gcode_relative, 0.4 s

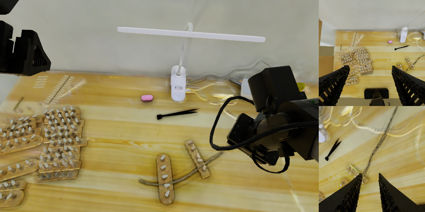R 253 -170 97, 28 7 -96, -46 -87 -20, 39. L 279 268 323, 50 -2 -87, -3 -100 0, 94. Camera 43 -10 559, 56 9 -83, 9 -100 -4

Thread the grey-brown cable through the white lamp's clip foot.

T1 G91 G1 X-2.2 Y8.8 Z-20.2 A0.2 B4.4 C-4.4 S34.0
